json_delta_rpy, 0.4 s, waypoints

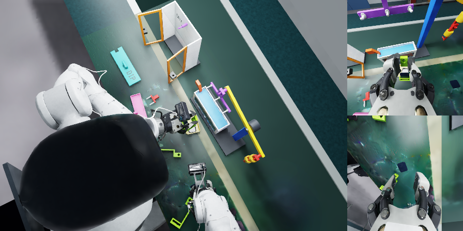R 270 -162 107, 9 24 -97, 95 -32 0, 50. L 361 95 196, 91 -14 -38, -15 -99 -1, 18. Camera 187 -75 1213, 10 21 -97, 90 -45 0

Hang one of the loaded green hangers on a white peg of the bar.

{"right": {"position": {"x": -0.2, "y": 0.0, "z": -0.1}, "rotation": {"roll": -0.5, "pitch": 0.6, "yaw": -0.3}}, "left": {"position": {"x": 29.0, "y": 13.5, "z": 35.0}, "rotation": {"roll": -2.5, "pitch": -14.2, "yaw": 8.3}, "grip": 0.00}}
